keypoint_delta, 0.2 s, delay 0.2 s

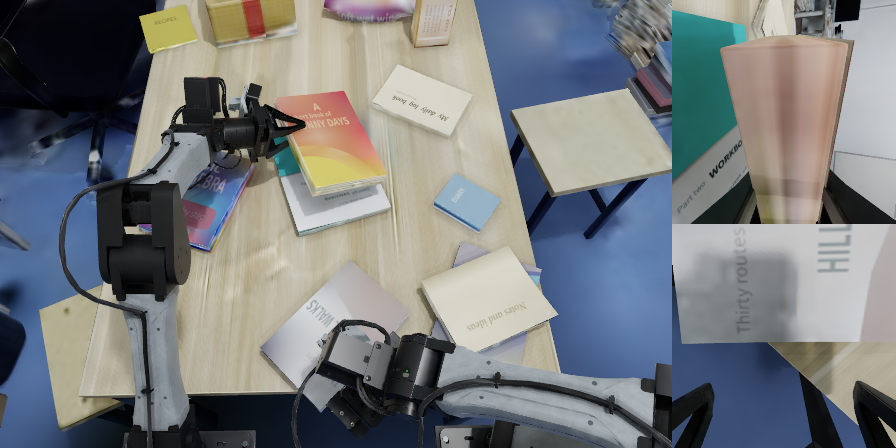R 43 776 131, -16 98 14, 69 1 72, 98. L -82 723 588, 91 30 30, 29 -95 9, 30. Camera 842, -1 88 47, 100 1 0

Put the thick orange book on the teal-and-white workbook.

R500500500497500497503500503 L499506499492531497509474502
